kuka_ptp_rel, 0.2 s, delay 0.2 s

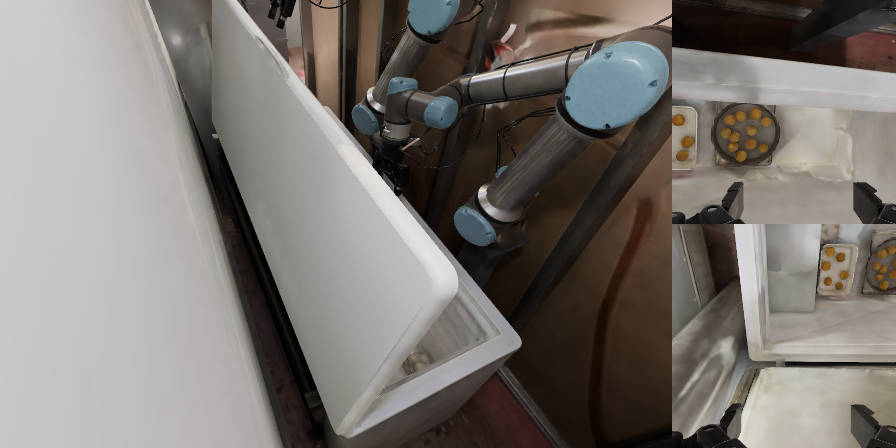R joints 23 -115 104 -92 -64 -63, 357 -537 1035, 48 -3 -88, 6 100 0, 88. L joints 17 -104 135 -111 -77 -78, 258 60 726, 18 22 -96, -4 98 22, 88. Camera 769 695 1471, -31 -59 -75, -89 46 0

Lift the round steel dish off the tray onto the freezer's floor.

L: PTP_REL {A1 5.36, A2 9.97, A3 -2.09, A4 -8.21, A5 -1.09, A6 4.73}
